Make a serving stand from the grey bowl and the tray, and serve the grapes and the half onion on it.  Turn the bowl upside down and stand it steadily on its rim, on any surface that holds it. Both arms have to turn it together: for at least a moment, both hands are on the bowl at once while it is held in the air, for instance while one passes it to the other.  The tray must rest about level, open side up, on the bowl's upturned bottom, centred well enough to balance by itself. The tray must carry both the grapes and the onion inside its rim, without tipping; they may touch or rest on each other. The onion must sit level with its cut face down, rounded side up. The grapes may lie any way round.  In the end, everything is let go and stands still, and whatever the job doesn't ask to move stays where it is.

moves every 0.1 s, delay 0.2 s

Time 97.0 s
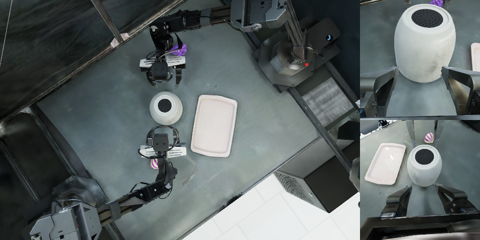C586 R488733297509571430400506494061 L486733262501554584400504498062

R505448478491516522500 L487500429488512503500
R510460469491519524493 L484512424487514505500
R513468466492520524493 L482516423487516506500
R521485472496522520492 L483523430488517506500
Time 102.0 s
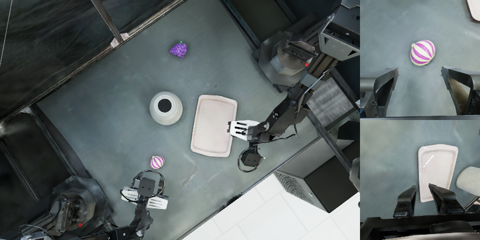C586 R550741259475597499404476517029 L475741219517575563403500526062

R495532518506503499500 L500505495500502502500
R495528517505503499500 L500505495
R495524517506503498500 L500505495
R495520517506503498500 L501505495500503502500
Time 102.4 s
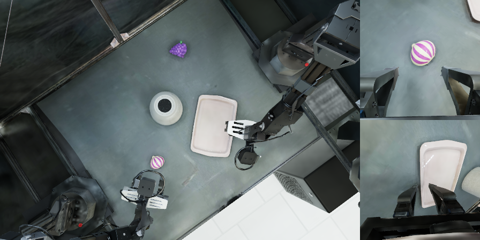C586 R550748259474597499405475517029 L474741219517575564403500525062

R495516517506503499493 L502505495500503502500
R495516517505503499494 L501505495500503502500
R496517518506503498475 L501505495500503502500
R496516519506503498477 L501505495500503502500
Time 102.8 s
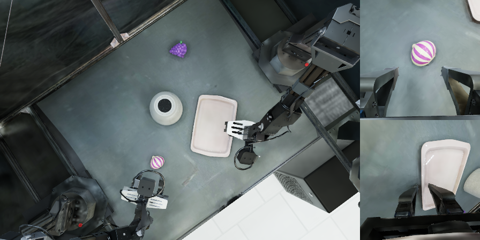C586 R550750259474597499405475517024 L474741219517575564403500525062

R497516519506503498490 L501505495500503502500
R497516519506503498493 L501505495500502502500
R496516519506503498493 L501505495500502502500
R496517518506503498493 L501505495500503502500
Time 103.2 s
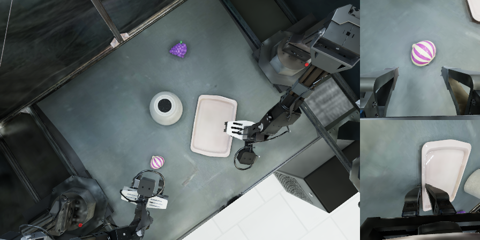C586 R550750259474597499405475517008 L474741219517575564403500525062

R496513518506503499493 L501506495499503502500
R496510518506503500493 L502506495499503502500
R496501518507503502493 L502506494499503502500
R497493519507503503493 L501505495500503502500
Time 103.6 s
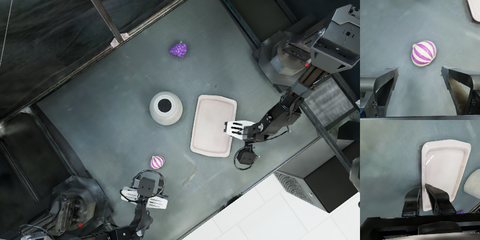C586 R549750259474596499405474517008 L474741219517575564403500525062

R497480516506503506493 L501506495500502502500
R495471515506502509493 L502505495500503502500
R493460514506502508495 L502505495500503502500
R490452513505502507495 L502505495500503502500
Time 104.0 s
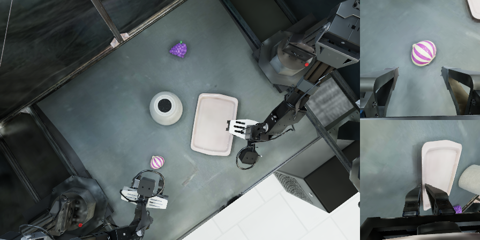C586 R550744261469595502407469517006 L474741219516575564403500525062

R486445512504503505495 L501505495500503502500
R485442511503503502495 L502505495
R475445512503504500495 L502505495
R464450516503505499495 L502505495
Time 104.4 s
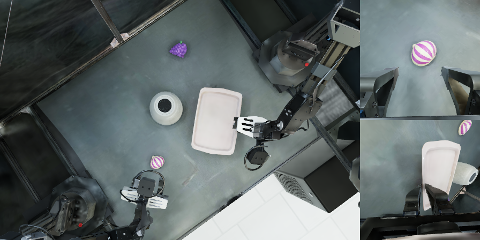C586 R549726262463593504409462515006 L474741219516575564403500525062

R447469522503507499495 L502505495
R437484525502507499495 L501505495500503502500
R431497527502506499495 L502505495
R429506527503505499495 L502505495
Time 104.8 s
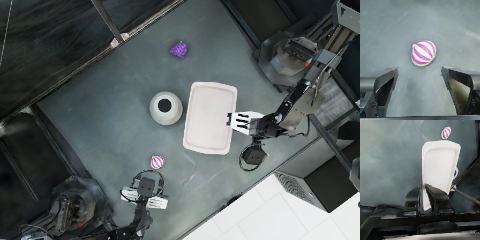C586 R539709265463593503408463515006 L474741219517575564403500525062

R431510525503504500495 L501506495
R433512526503503500495 L501506495
R447518523503502500495 L501505495500502502500
R461524520503502500495 L501506495499502502500
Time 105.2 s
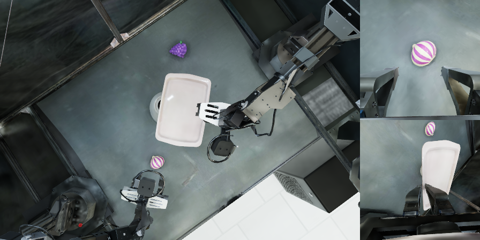C586 R517708271463593503409463516006 L474741219517575564403500525062

R476524515503502499495 L501506494499503502500
R485520512503503499495 L502505494499503501500
R490516512504503498495 L502505495500503501500
R492514513504503498495 L502505495500503502500
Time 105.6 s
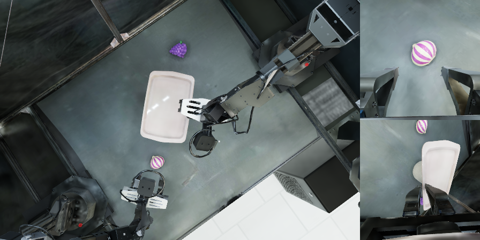C586 R507711273461592503409461515006 L474741219517575564403500525062

R493513513504503498495 L501505495500503502500
R492511514504503498495 L501505495500502502500
R493512513503503498495 L501505495500502502500
R493511513503504498495 L501505495499502502500
R492511514503504498495 L501506495499503502500
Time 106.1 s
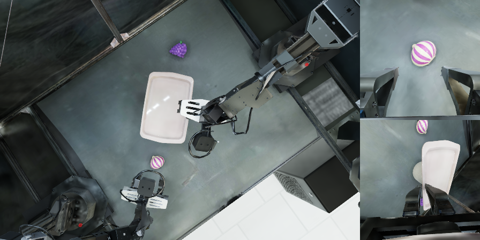C586 R507712273461592503409461515006 L474741219517575564403500525062

R492511514504503498495 L502505494499503502500
R493511514504503498495 L502505495500503502500
R493511514504503498495 L502505495500503501500
R493511514504503498495 L502505495500503501500
R492511514504504498495 L501505495500503502500
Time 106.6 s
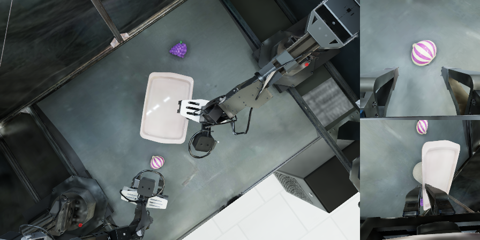C586 R507712273461592502409461515006 L474741219517575564403500525062

R493511514504504498495 L501505495499503502500
R492511514504503498495 L501505495499502502500
R492510513503503499495 L501505494499503502500
R492510513503503499495 L501505495500503502500
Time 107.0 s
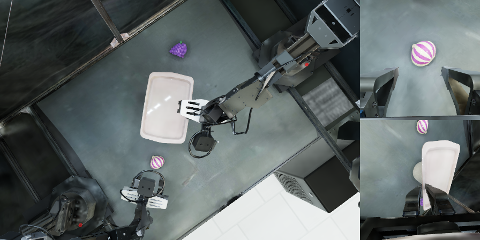C586 R507713273462592503409462515006 L474741219517575564403500525062

R492510513503504498495 L502505495500503502500
R493510514504504498495 L501505495500503502500
R493510514504503498495 L502505495500503502500
R492510513503503498495 L501505496
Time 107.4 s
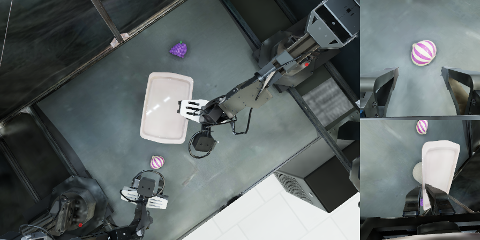C586 R507713273461592502409461515006 L474741219517575564403500525062

R492510513503504499495 L501505495500503502500
R492512515504504499495 L502505495500503502500
R492513515503504500495 L501505495500503502500
R492519516503503501495 L502505495500503502500
R492524518504504501495 L501505495
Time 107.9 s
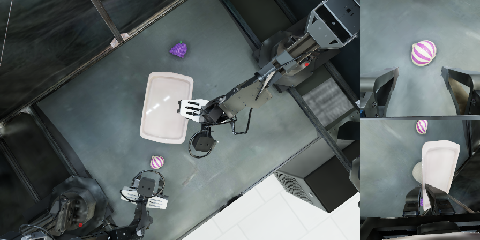C586 R507712273461592503409461515006 L474741219517575564403500525062

R492527520504504502495 L502505495500503502500
R492530520504503502495 L502505495500503502500
R493530519504503500495 L502505495500503502500
R494528518504503499495 L502505495500503502500
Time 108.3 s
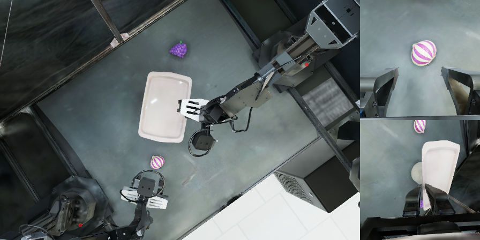C586 R505716273456590502411457516006 L474741219517575564403500525062

R495526518504504498495 L502506496500503502500
R495524517504504497495 L503505498
R495521517504504497495 L504505503
R496520518504504497495 L505506507
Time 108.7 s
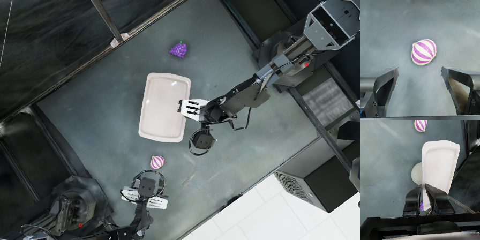C586 R505720274455589502412455515006 L474742219516575564403499526062

R496517517504504498531 L507507510
R496516517504504498531 L508507511
R496516517504504497523 L507505508
R497516517504504497505 L507503505
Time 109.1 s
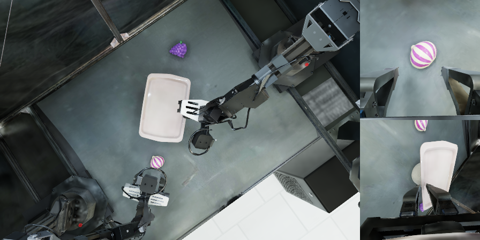C586 R505721274454589502412455516022 L475744221516575564404498527062

R497516517504504497500 L506502502
R497516517504504497500 L504501501
R497516517504503497500 L504500500
R497515516504503497500 L504500499
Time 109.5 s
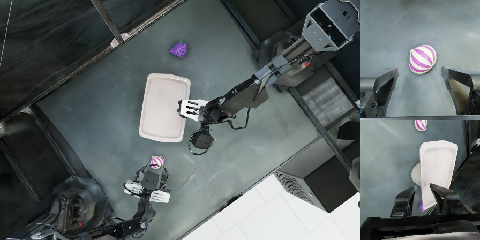C586 R505722274454589502412455516036 L476745223516575564404497528062

R497515516504503497500 L504500499
R496515517504504497500 L504500499
R496515517504504497500 L503501499
R496515517505504497500 L504500499
R496515517505504497500 L503501499
R497515516504504497500 L503501499
R496514515504503497500 L504500499
R496514516504503497500 L503500499
R496514516504503497500 L503500499
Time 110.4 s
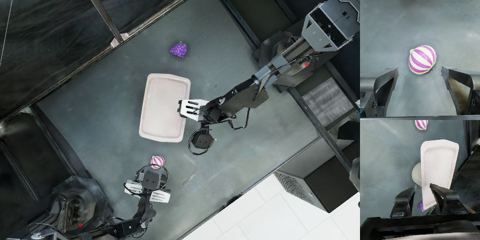C586 R505722274455589502412455515036 L476745224516575564404498528062

R496514516504504497500 L504500499
R500500500500500500500 L500500500
L500500500
R499501503
R496503509
R494505511502503499500
R495505512502503499500
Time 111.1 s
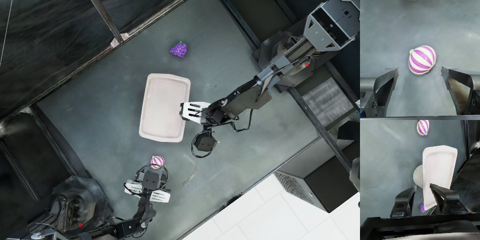C586 R506721271454589500412455515036 L476745224517575564404498528062

R495505512503503499500
R495501512503503500500 L501501502
R496498512503502500500 L501502504
R499487510502502500500 L503505510
